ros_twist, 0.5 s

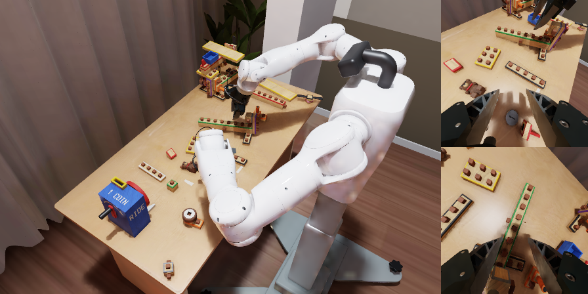R 509 -155 100, 30 3 -95, 64 -75 17, 48. L 423 99 102, 30 -52 -80, -80 -59 9, 48. Camera -79 816 1036, 39 -58 -71, -83 -56 0

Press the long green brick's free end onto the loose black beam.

right_twist: {linear: {x: 0.018, y: 0.005, z: -0.051}, angular: {x: 0.21, y: 0.25, z: -0.71}}
right_gripper: {position: 0.049}
left_twist: {linear: {x: 0.000, y: -0.001, z: 0.000}, angular: {x: 0.00, y: 0.00, z: 0.00}}
left_gripper: {position: 0.049}
